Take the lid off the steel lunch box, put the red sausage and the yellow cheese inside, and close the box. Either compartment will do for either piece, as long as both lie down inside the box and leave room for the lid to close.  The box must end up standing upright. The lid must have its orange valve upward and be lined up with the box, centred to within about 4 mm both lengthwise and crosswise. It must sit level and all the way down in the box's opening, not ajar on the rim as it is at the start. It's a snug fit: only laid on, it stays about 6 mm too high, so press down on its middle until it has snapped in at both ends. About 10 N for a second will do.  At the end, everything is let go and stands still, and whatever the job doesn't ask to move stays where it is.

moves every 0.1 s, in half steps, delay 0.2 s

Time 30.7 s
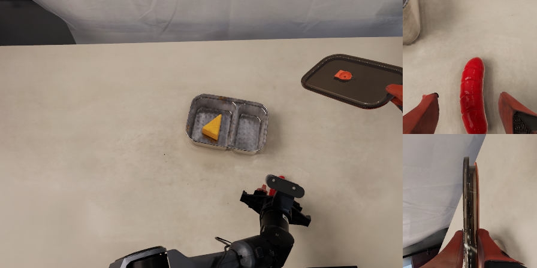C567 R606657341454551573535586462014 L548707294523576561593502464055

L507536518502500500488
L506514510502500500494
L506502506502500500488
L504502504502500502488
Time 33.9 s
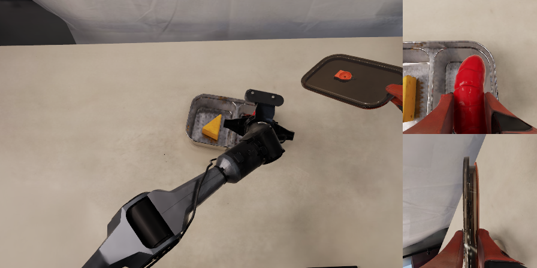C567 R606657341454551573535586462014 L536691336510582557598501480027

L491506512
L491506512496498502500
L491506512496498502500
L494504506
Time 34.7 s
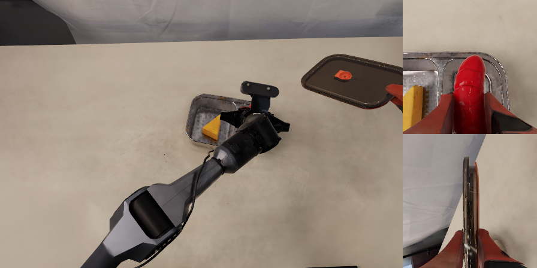C567 R606657341454551573535586462014 L534691341509582556598502482027

L500504496
L500504498
L500504498
L500504498
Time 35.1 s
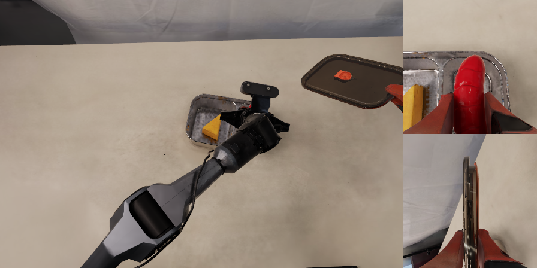C567 R606657341454551573535586462014 L534691341509583556598502482027

L498504498
L498504496
L498504496
L498504496
L500532498490498504500
L502556498482496505500
L500554498484496503500
L498556498488498503500
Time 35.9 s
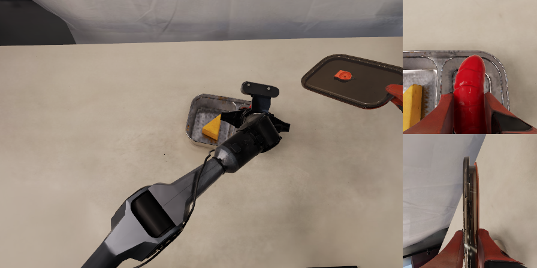C567 R606657341454551573535586462014 L535693341508584554598502482027

L498548498
L500544500
L502532500
L502530502
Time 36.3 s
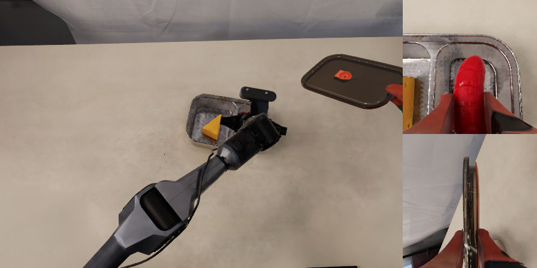C567 R606657341454551573535586462014 L534703340506587548598503483027

L502526504
L502526504
L502524504
L500524504
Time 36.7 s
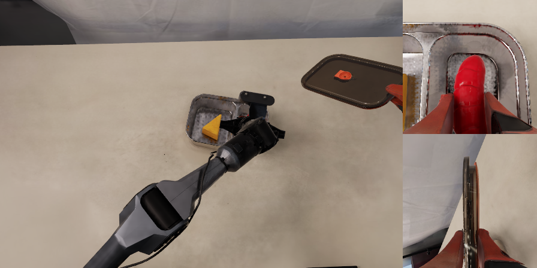C567 R606657341454551573535586462014 L534707340506588548599502483027

L500524504
L500524504
L500518504
L502512504502500500514
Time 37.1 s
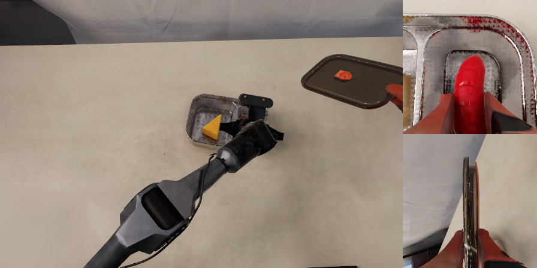C567 R606657341454551573535586462014 L534709340506588548599502483027

L502506504502500500510
L502504504502500500506
L502502504
L502502504
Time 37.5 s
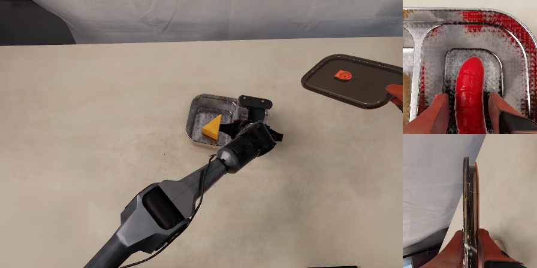C567 R606657341454551573535586462014 L534711340506588548599502483037

L502502504
L502502504
L502502504
L502502504
L502502504
L502502504
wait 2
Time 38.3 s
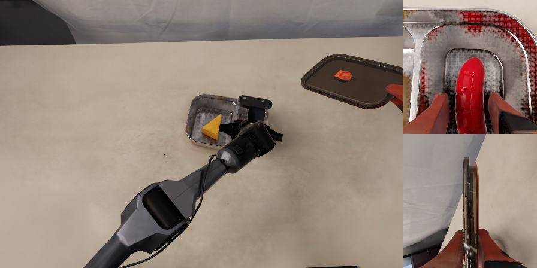C567 R606657341454551573535586462014 L534711340506587548599503483037

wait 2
R492500502500498500500 L500468500
R486500503500496500500 L500438498
R482500503 L498422498502500500500
R472500505500492500500 L482410491
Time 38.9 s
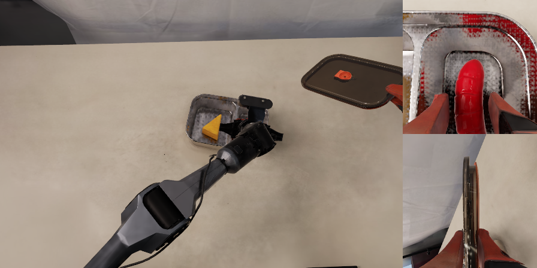C567 R606657341454551573535586462014 L535709341507587549599502483037

R464500506500490500500 L469406487502500498500
R462500506500490500500 L463414484502502498500
R456500506500488500500 L445430484502502498500
R452500508500486500500 L435442483504502498500
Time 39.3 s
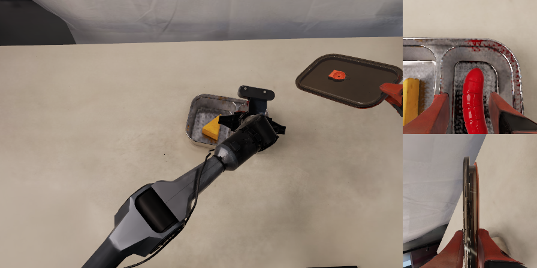C567 R602658342452551571536586463014 L532697340506586551599502483037

R452500508500486500500 L433450483
R446502506500484500500 L431450485506502498540
R442502505500484500500 L427448485508502498540
R442502503500482500500 L429452485508502498540
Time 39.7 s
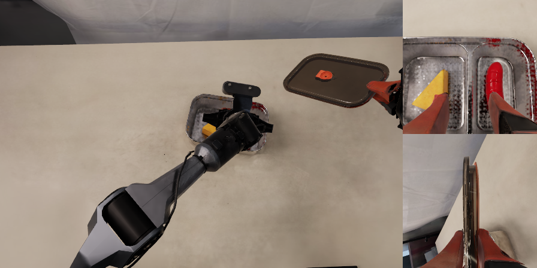C567 R594658344447551568539586466014 L521688337507585552599502483050

R436504501500482500500 L427452485508502498529
R432504501500480500500 L425452485506502498517
R432504499500480500500 L429454485506502498506
R428508497500480500500 L427452483506502498500
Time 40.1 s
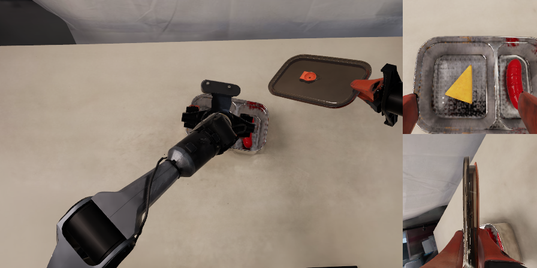C567 R586658344442551563542585469014 L510682335508584554599501484096

R424510495500478502500 L425452481506504498500
R426512493500478502500 L429456481506504498500
R420516488498478502500 L455470486
R415520484496476502500 L480484489
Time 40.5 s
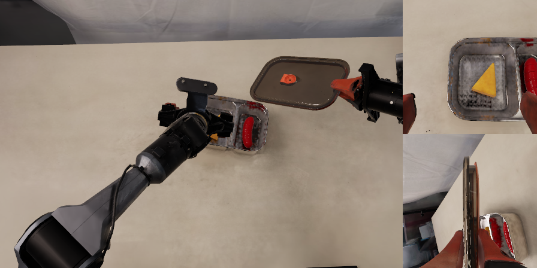C567 R575659345436551557546585475014 L498675333508582557599502483098

R421520484496478502500 L496494492
R421524482498478502500 L500496492
R421526478498476500500 L500496492
R425528479498478500500 L500496492
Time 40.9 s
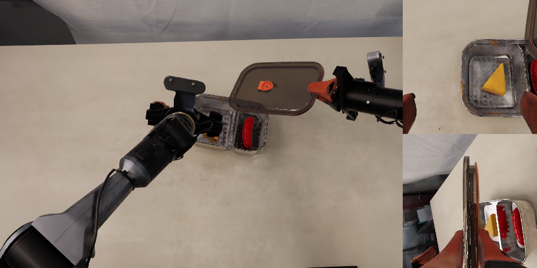C567 R562661343429551548548585480014 L494672333509581558598502482098

R449522484498486500500 L500496492
R459520484498488500500 L500496492
R463520486498490500500 L500496492
R465522486498490500500 L500496494
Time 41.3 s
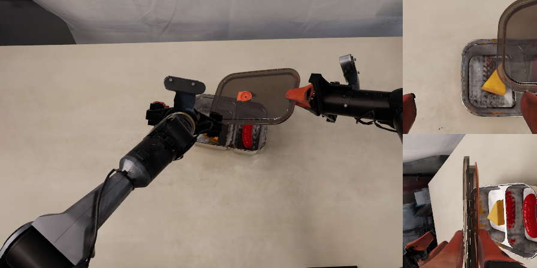C567 R550664340424551539550585486014 L494672333509581558598502482098

R469522487498490500500 L500498496
R473518487498492500500 L500498498
R476516489498494502500
R478514489496494502500
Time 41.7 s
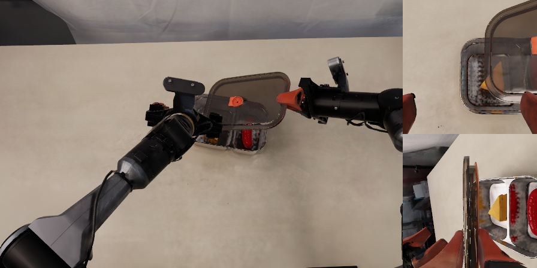C567 R546666339422552536551585489014 L494672332510581558598501482098

R480514489496494500500
R480514489
R482514489498496500500
R488512491
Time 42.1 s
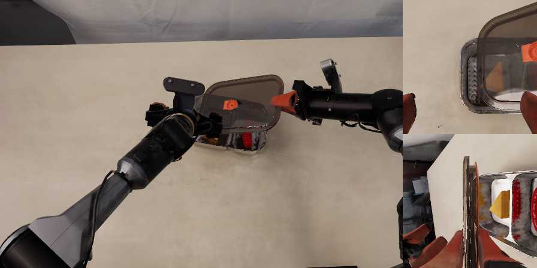C567 R543667338421551533551585490014 L494672332510581558598501482098

R494510494
R496508494
R496508494
R496508494
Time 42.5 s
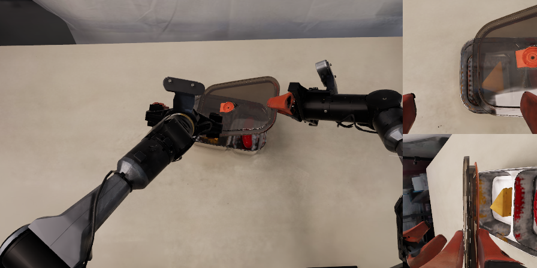C567 R541668338421552532552585491014 L494672332510581558598501482098

R498508494
R498506494
R498504496
R498504496
R498504496
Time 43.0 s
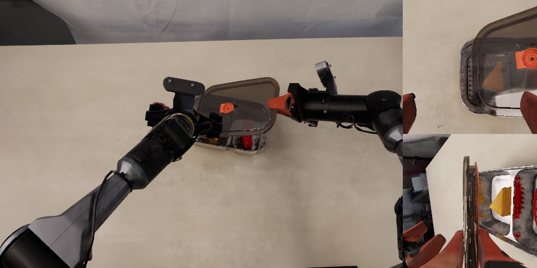C567 R541668337421552532552585490014 L494672332510581558598501482098

R498504496
R498504496
R498504496
R498502498
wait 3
R488510501
R478520505498498500500
R468526507
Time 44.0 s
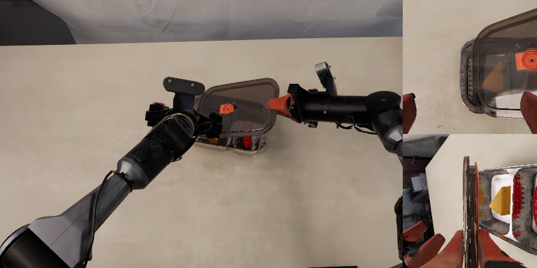C567 R541669337421552532551585490014 L494672332510581558598501482098

R466530506
R478518505500500500514
R490510504500500502509
R498504502
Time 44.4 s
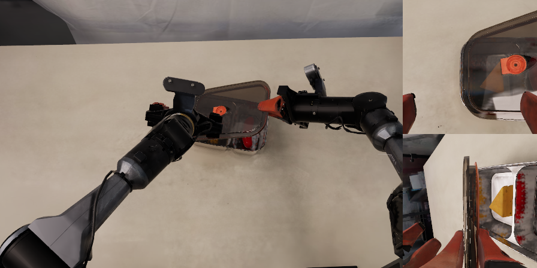C567 R535673338420552530551585490018 L494672332510581558598501482098

R500506500
R500506498
R502506498
R502506498
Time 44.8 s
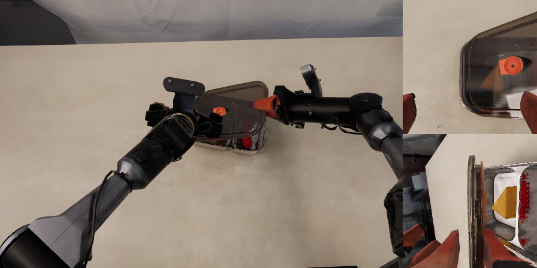C567 R535672338420551531550586490023 L494672332510581558598501482098

R506516498498500498509
R510526496498500498509
R518544497498500498505
R526558497
R528566497
R528568497
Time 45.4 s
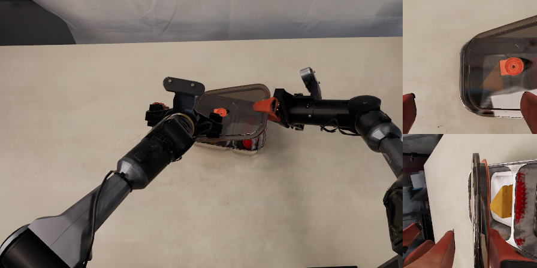C567 R535676338419551530551586490031 L494672332510581558598501482098

R524568499
R522568499
R512550501
R502534500
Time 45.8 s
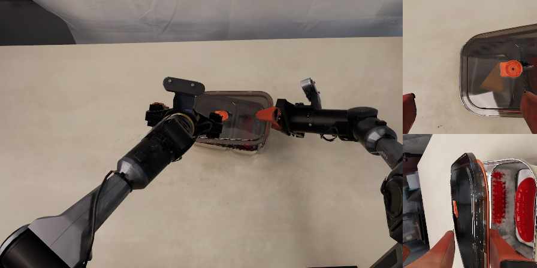C567 R539686337420551530550586489031 L494672332510581558598501482098

R494518502
R490512502
R492510500 L524516511496500502500
R492510498 L547532522492500502500
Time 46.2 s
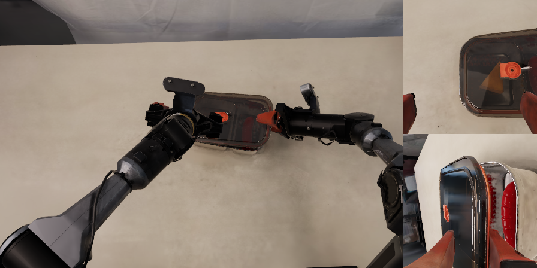C567 R539691338420551532550586489031 L494672332510581558598501482098

R494508496 L545534520492500502500
R508508494 L553548518488500503500
R518506493 L559552519488500503500
R518506491 L549544516490500504500
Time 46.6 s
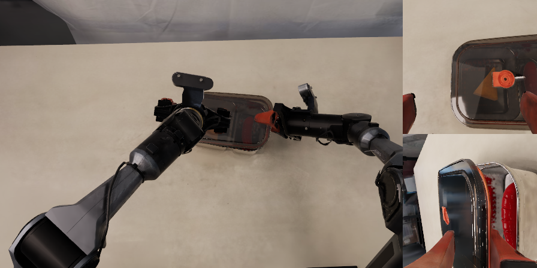C567 R539692338420551532551586489031 L500675336510582556598500482098

R529506487 L549546514490500504500
R533506483 L549544516490500504500
R535504484 L549542516490500504500
R523504483498494500500 L534536507492500504500
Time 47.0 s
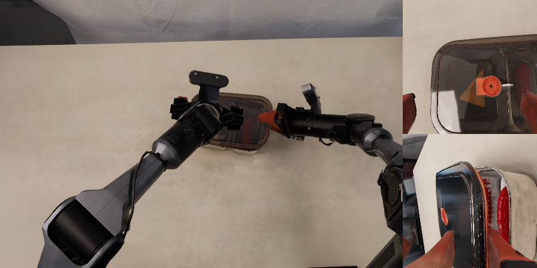C567 R542692338421552533551585488031 L508680340509585553598500482098

R523500483498494500540 L528532503492500504500
R525498483498494500540 L526530505492500504500
R529498483500494500540 L526528505494500504500
R527496485500496500534 L524528503494500504500
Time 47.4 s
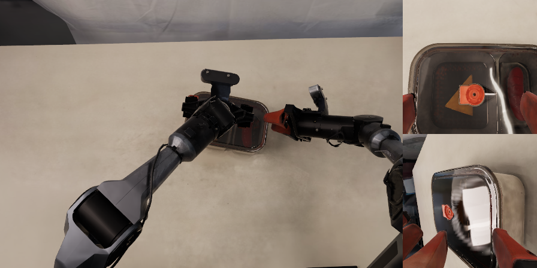C567 R546692338421552532551585488066 L513684342508586550599500483098

R523496485500494500521 L522526501494500504500
R519496485500494500507 L520524501494500502500
R519494485 L518524501494502502500
R519494487 L518524499494502504500
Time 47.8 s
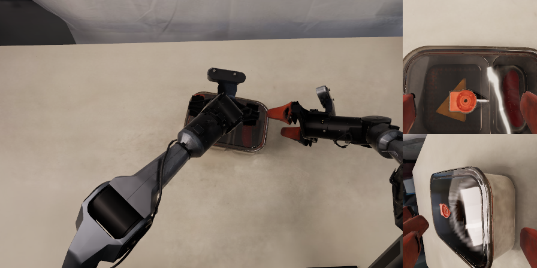C567 R549692337421552532551585488099 L516686343508587549599500483098

R517494487 L514522499
R511494488 L510520496
R506494490 L506518494
R502494490 L504516494
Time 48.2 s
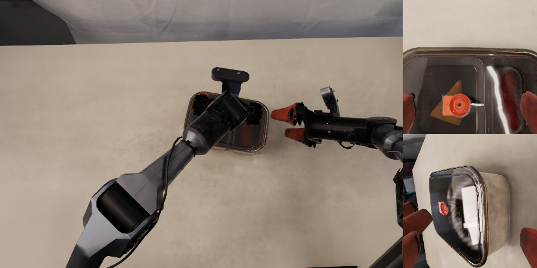C567 R552692336420551532550585488099 L518687344508588547599500483098

R502494492 L504514494
R502494492 L504514494
R502494492 L504514494
R502494492 L504514494
R502494492 L504514494
R502494494 L504514494
R502496496 L504512496
